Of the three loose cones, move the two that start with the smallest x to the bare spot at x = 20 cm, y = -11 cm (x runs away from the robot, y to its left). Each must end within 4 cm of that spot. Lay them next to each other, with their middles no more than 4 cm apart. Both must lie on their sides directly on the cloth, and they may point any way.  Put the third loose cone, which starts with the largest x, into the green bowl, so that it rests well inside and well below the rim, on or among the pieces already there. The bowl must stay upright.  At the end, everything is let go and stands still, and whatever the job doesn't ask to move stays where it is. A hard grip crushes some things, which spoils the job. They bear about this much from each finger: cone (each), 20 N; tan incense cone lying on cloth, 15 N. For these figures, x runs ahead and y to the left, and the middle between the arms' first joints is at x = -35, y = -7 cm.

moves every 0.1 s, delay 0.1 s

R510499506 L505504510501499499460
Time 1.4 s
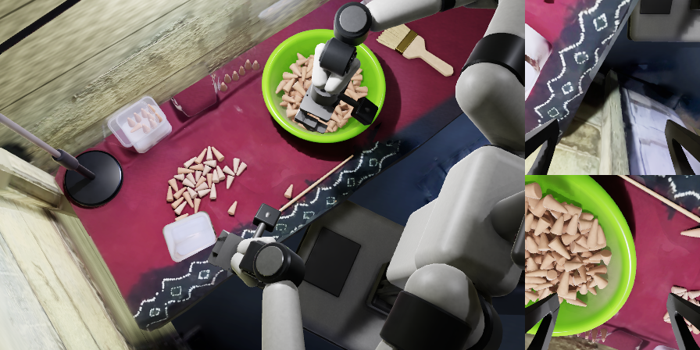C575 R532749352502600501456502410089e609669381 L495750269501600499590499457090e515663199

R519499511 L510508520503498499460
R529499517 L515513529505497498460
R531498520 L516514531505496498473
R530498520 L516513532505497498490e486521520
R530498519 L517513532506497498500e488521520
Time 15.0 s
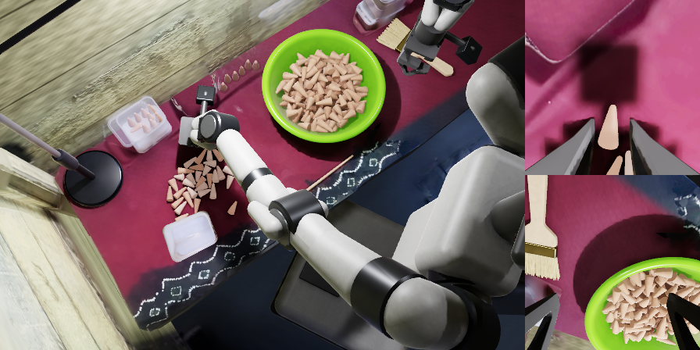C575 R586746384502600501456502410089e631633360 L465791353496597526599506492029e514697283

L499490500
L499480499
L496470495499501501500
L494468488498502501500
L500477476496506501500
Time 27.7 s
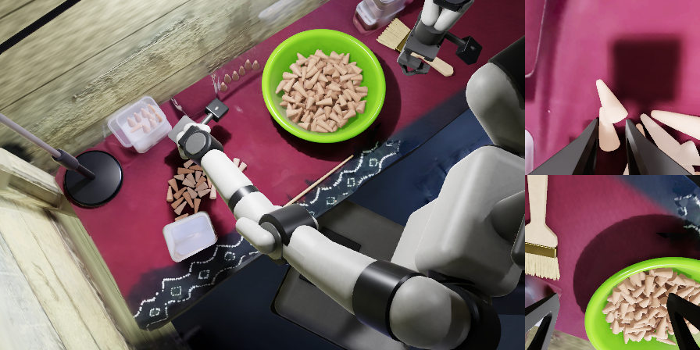C575 R586746384502600501455502410089e631633360 L464790348505598521577510437023e510695276

L485464495499495505500
L487469491497488506500
L489473489496483506500
L490480483495482506500
L489484479495482506500
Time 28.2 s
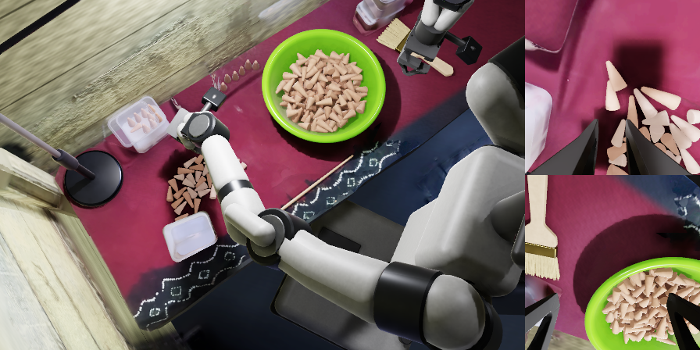C575 R586746384502600501455502410089e631633360 L462776344495599515588511454023e507685272

L489489475494482505500
L489492474493482504500
L490493474493482504500
L492494476494483504500
L492494477494483503500
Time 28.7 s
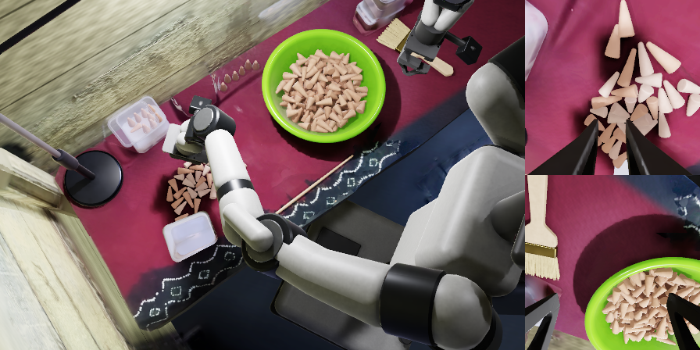C575 R586746384502600501455502410089e631633360 L460773332489599500598511482023e506683271

L491495475493482503500
L492494476493482502500
L495495478494483501500
L496495478494483501500
L495496476493482501500
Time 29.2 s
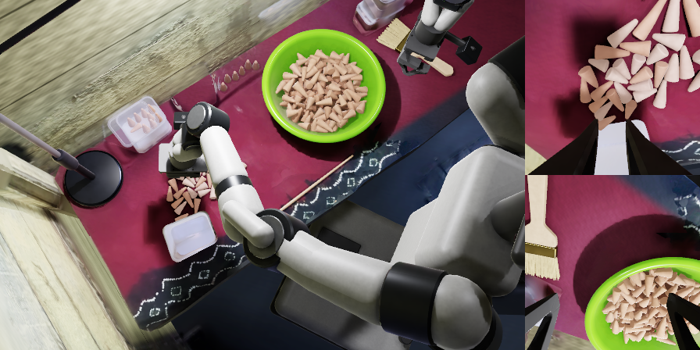C575 R586746384502600501455502410089e631633360 L457771319491598484599511511023e507682274

L495498476493482500500
L496499478493483499500
L499506478494483498500
L504513480495484497500
L508513488496491497500
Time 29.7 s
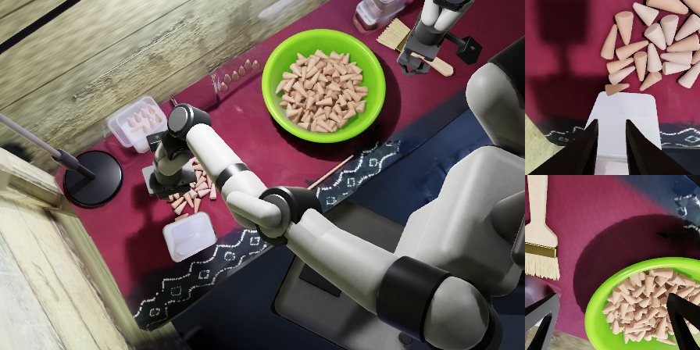C575 R586746384502600501455502410089e631633360 L452770306498596472590514540023e510682281

L508519494499498497500
L505518499
L503517496
L503516496
L502513497e502508503
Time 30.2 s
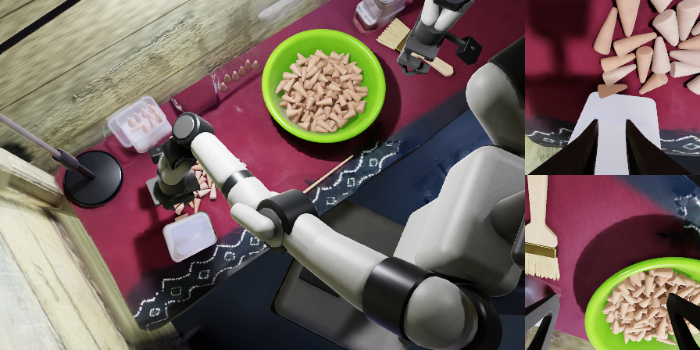C575 R586746384502600501455502410089e631633360 L454778304500595470590513542023e510689281

L502510498e502506503
L502507500
L502508499
L502507499
L502506500
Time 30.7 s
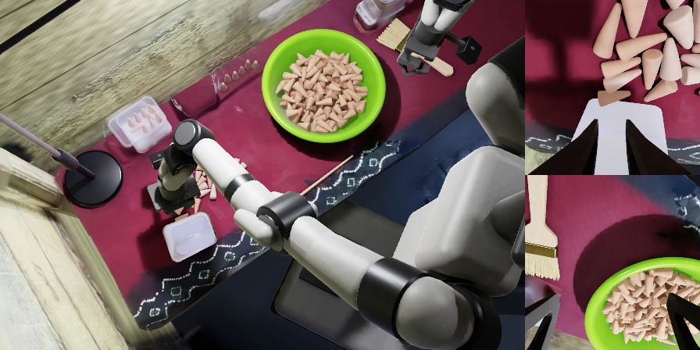C575 R586746384502600501455502410089e631633360 L454782302500595470590513542023e510692280

L502506500
L502506500
L502503501
L502502502e501498505
L502501502e501497505
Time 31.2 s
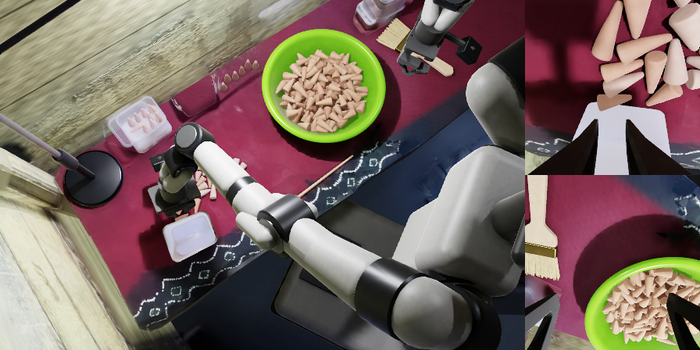C575 R586746384502600501455502410089e631633360 L454783303501596471590512543023e511694280

hold
L498498499
L497498499
L497498499
hold
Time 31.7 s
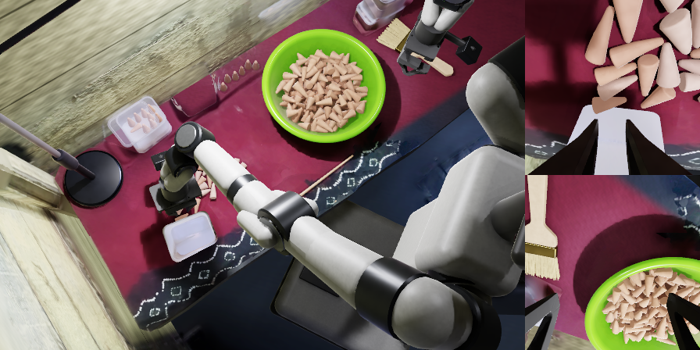C575 R586746384502600501455502410089e631633360 L454783302501596470590512542023e511693281

L502501500
L502501501
hold
hold
L499506499500499500522
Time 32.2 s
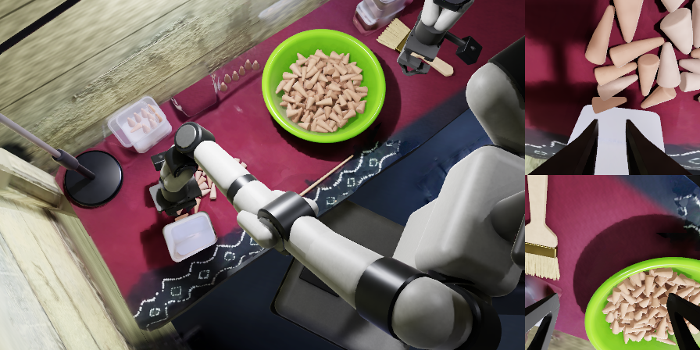C575 R586746384502600501455502410089e631633360 L454784303502596471590511542023e511695281

L499511497500498500522
L505514498500498498512
L508514500500500497500
L506512502
L504509503
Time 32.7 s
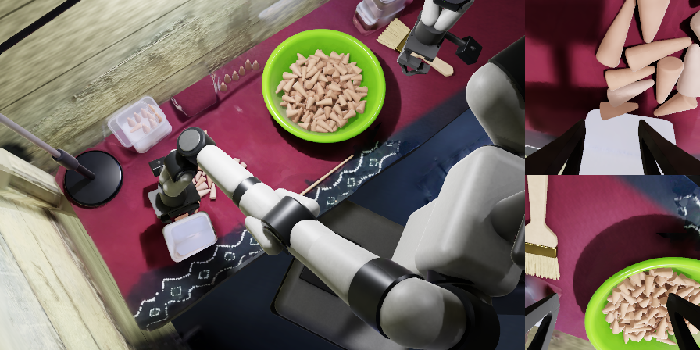C575 R586746384502600501455502410089e631633360 L453787300500595469589515543044e513700281

L504508502
L505509502
L504507502
L504506503
L504506503
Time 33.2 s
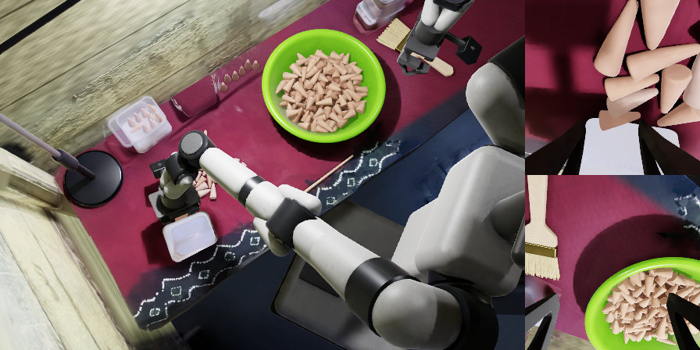C575 R586746384502600501455502410089e631633360 L452790299499595469589514543044e515704282

L504506502
L505505502
L504505502
L505505502
L505504502501499497500
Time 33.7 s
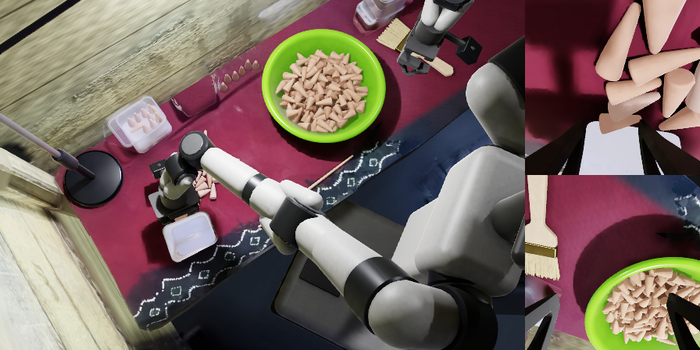C575 R586746384502600501455502410089e631633360 L452790300499595469589515543044e517705283

L506505502501499497500
L505505502
L504504502
L503502501
L502501501
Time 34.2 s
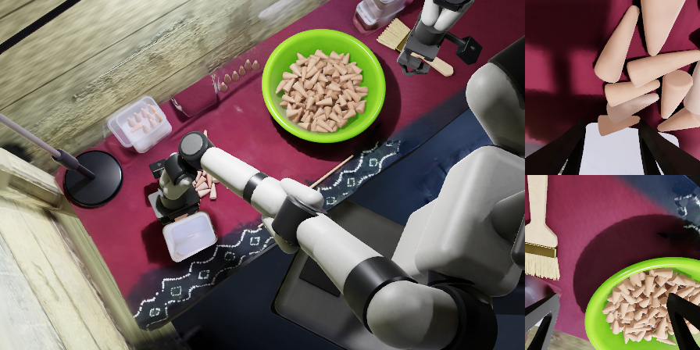C575 R586746384502600501455502410089e631633360 L453791300500596471589513544044e517705283

hold
L498498500
L498499500
hold
hold
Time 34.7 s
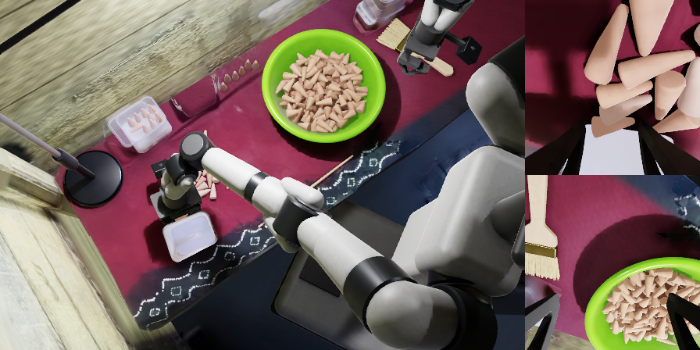C575 R586746384502600501455502410089e631633360 L453791300501596471589512544044e518705284

hold
hold
hold
L500501500
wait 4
L500502500
L500503500
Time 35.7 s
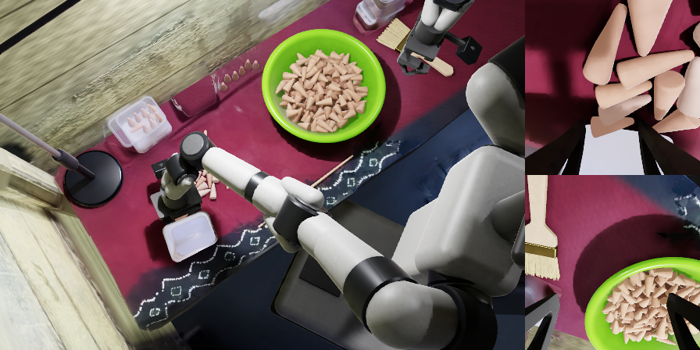C575 R586746384502600501455502410089e631633360 L454791300501596471589512544044e518705284

L500502500
L500502500
L500502500
L500502500
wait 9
L500500500500500500495
L500499500500500500495
